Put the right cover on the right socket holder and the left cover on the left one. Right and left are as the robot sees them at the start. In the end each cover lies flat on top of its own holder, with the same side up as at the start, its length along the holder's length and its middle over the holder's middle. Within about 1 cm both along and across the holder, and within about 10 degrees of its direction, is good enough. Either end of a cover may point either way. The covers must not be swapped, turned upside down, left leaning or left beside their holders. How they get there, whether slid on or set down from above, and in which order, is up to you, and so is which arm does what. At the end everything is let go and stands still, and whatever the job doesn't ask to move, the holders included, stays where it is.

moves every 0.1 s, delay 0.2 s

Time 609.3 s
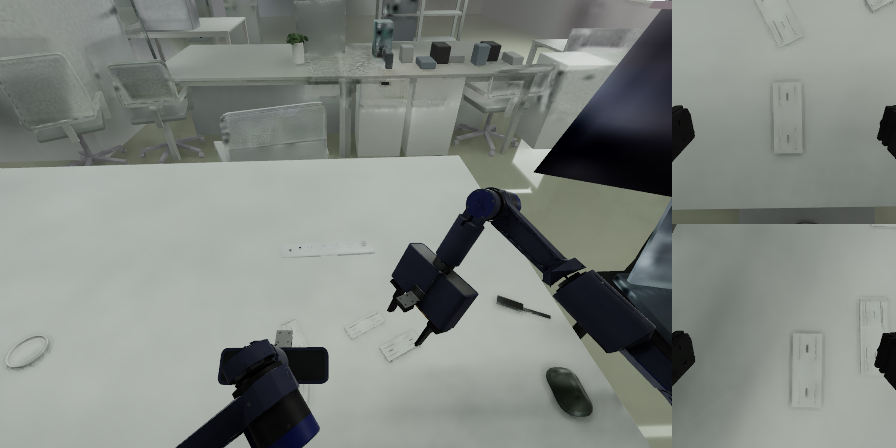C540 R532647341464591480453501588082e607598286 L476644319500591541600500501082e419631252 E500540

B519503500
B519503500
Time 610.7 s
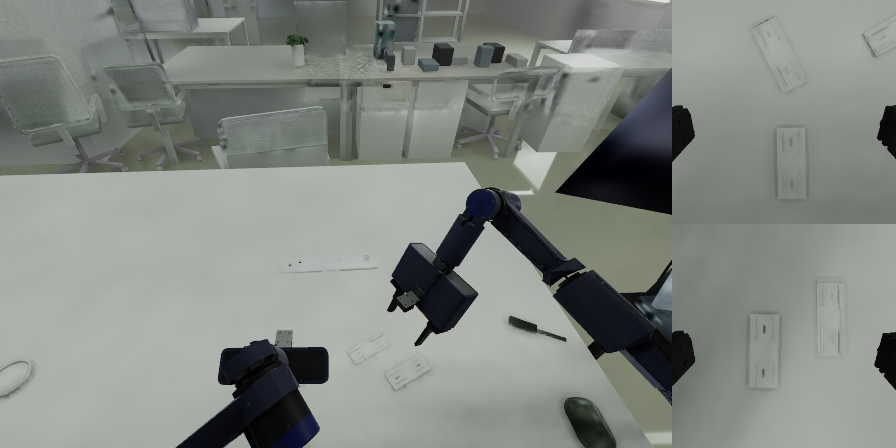C540 R532647341464591480453501588082e607598286 L476644319500591541600500501082e419631252 E500540

hold
R501510498502501496500e501503498
R506534494505502487500e501507496
R512557489508501479500e500510493
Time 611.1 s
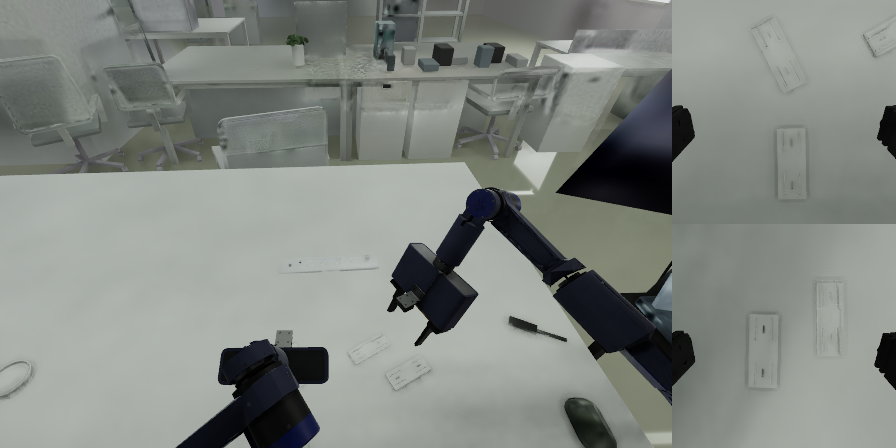C540 R532648341465592481453501588082e607598286 L476644319500591541600500501082e419631252 E500540

R516563488511500477500e500512492
R515553490512499481500e501512492
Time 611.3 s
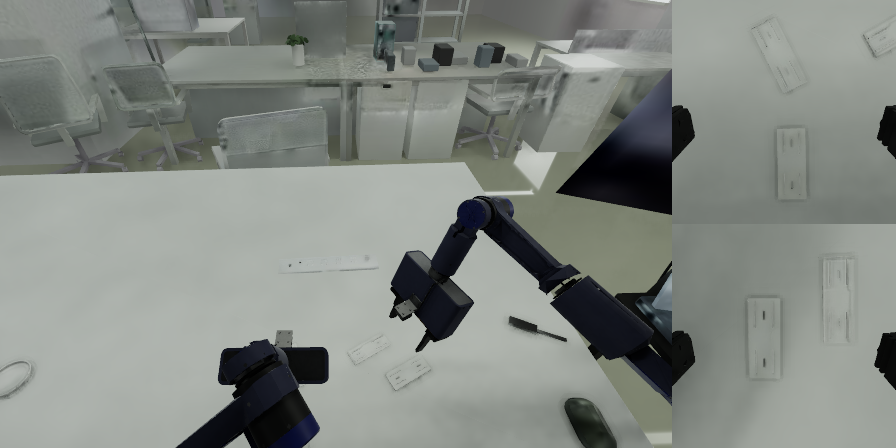C540 R536659340480597487455503589082e607600285 L476644319500591541600500501082e419631252 E500540

R509533493509499488500e501508494
R503512497504499496500e500503498
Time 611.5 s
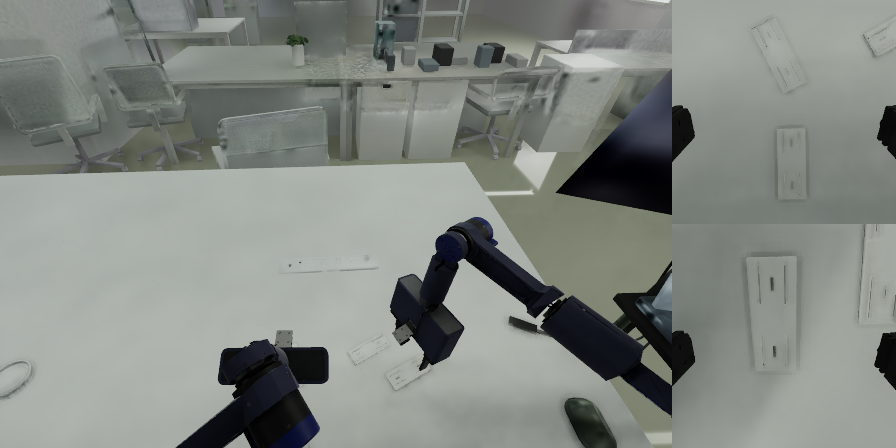C540 R539673337498600497455501589082e608602283 L476644319500591541600500501082e419631252 E500540

R500502499
hold
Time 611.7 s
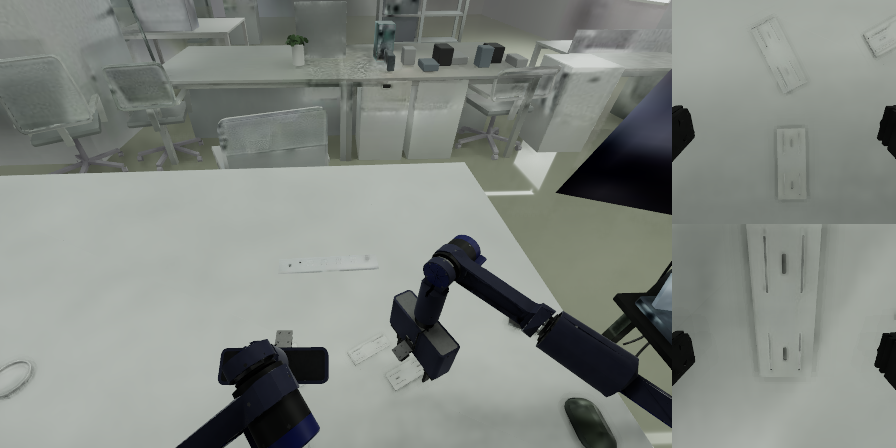C540 R539675336500600499454501589082e608603283 L476644319500591541600500501082e419631252 E500540

hold
hold
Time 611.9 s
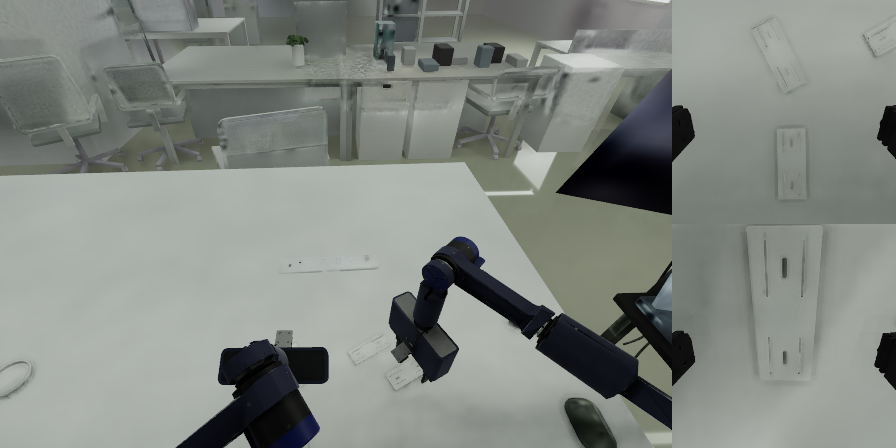C540 R539675336500600499454500589082e608603283 L476646319499592540600501500082e419632252 E500540

L502520493493500500500e502502495
L505563471476499500500e507507485
L508590449464498499500e510509477
L507571452471498499500e508508480
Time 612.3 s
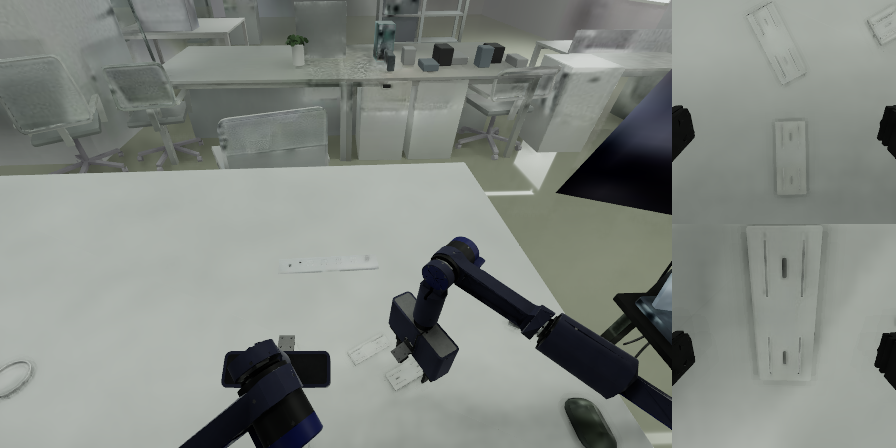C540 R539675336500600499454500589082e608603283 L477662311499598519600501501082e421633248 E500540

L503529476487500499500e503504490
L501505495
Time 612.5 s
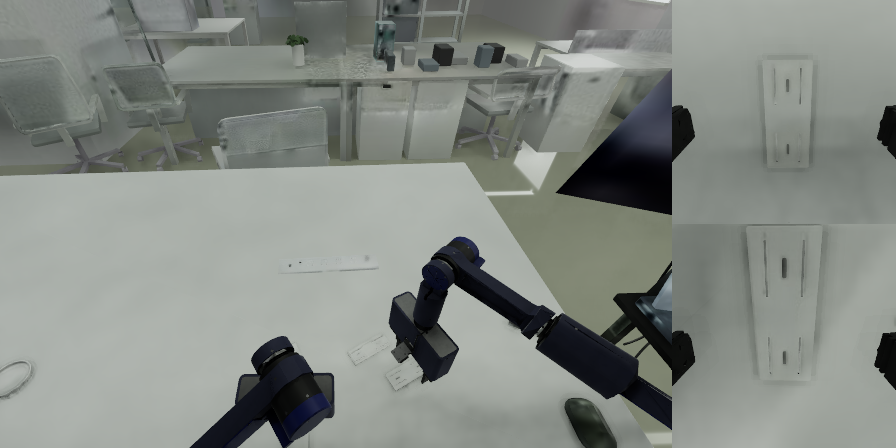C540 R539675336500600499454500589082e608603283 L478674302499600502600501502082e422634245 E500540

hold
hold
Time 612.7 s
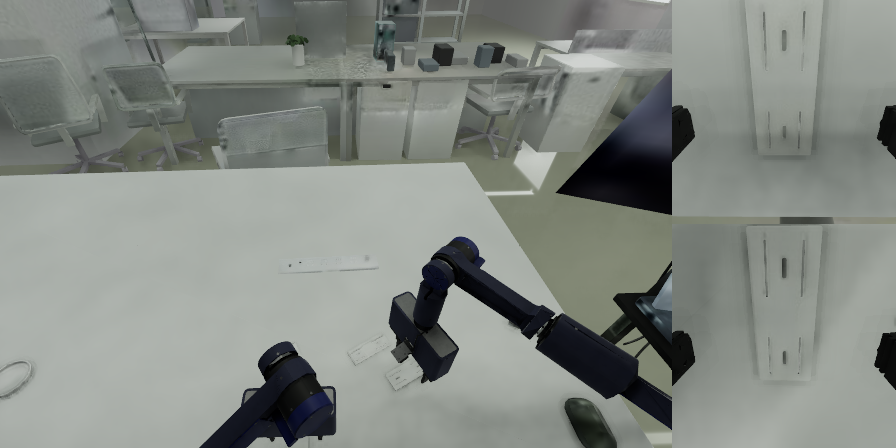C540 R539675336500600499454500589082e608603283 L478675301500600500600500502082e422635244 E500540

hold
R500504499500500500482 L500504500500500500481
R500508499500500500482 L500507500500500500481
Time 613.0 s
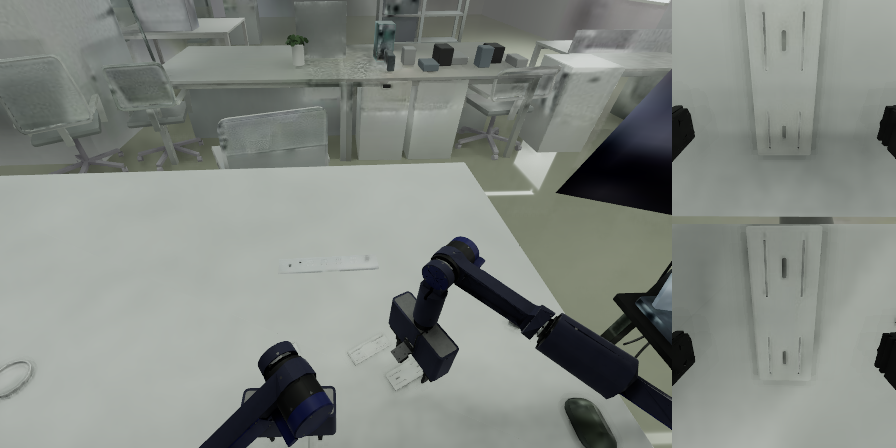C540 R539675336500600499454500589082e608603282 L478675301500600500600500502082e422635244 E500540

R500509499500500500491 L499508500500500500490
R500508499 L500507500
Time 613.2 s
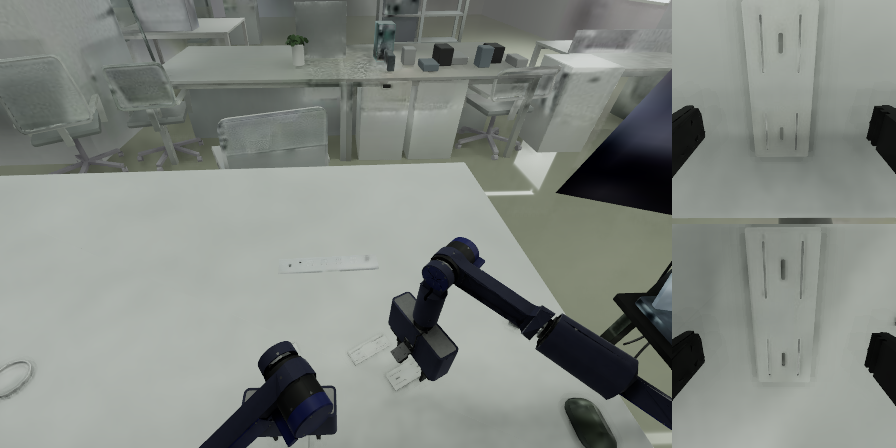C540 R539676336499600500455500589066e608604282 L479676302501600500600499502066e422635244 E500540

R500506499 L500506501
R500506499 L500506501
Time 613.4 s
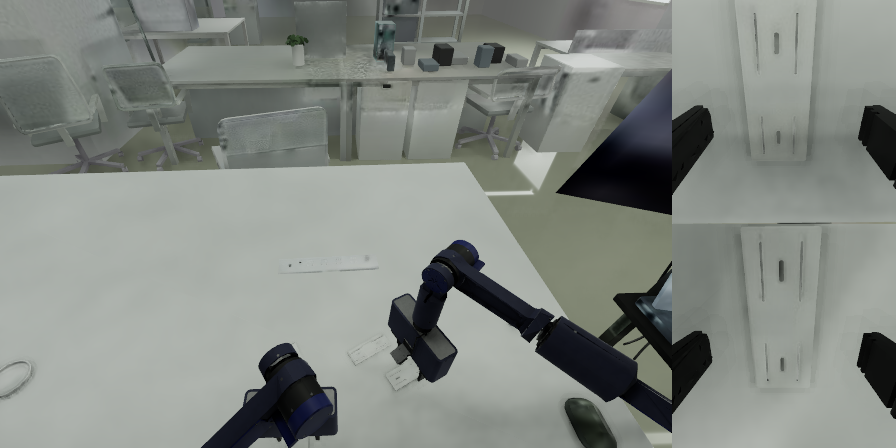C540 R539677336499600500455500589065e608604282 L479677302501600500600499502064e422635244 E500540

R500506500 L499506500
R500503500 L499503500
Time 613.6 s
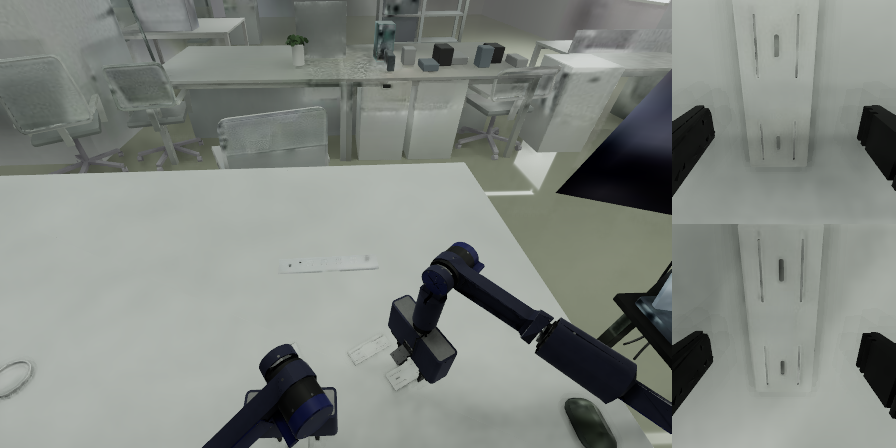C540 R539678336499600500455499589065e608604282 L479678302501600500600499502064e422635243 E500540

R500503500 L500503500
R499504500 L500504500
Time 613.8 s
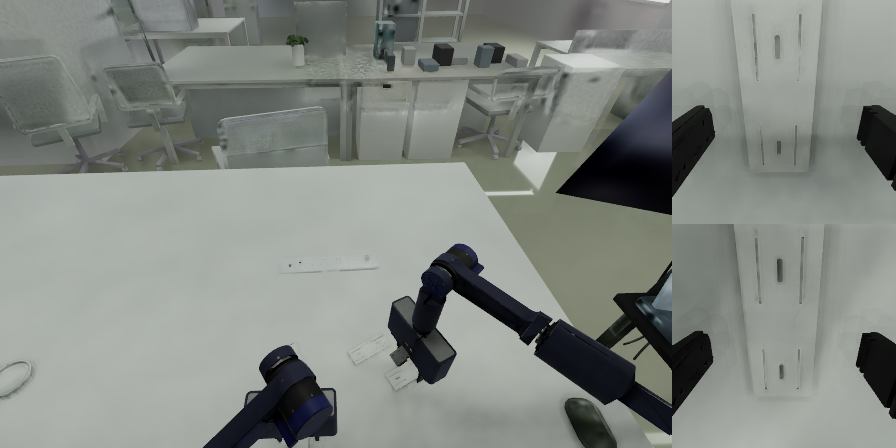C540 R539679336499600500455499589065e607605281 L479679302501600500600499503064e421635243 E500540

R500504499 L500504500
R500504499 L500504500
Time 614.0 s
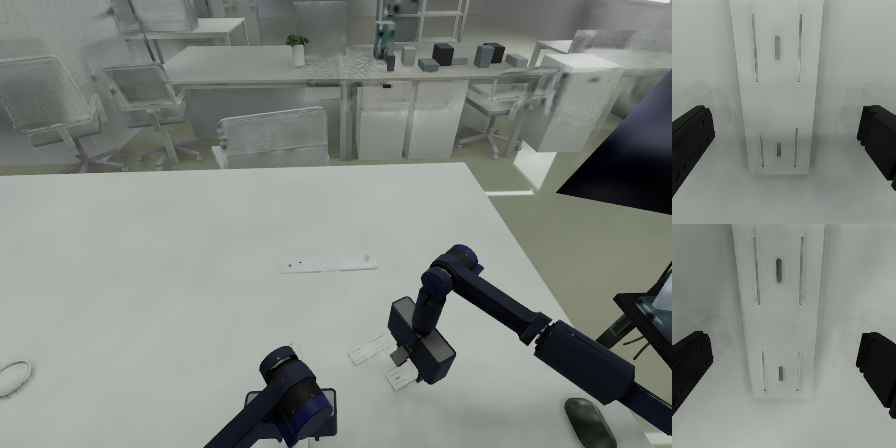C540 R539680336499600500455499589065e607605281 L479679302501600500600499503064e421635243 E500540

R500504500 L500503500
R500503500 L500503500
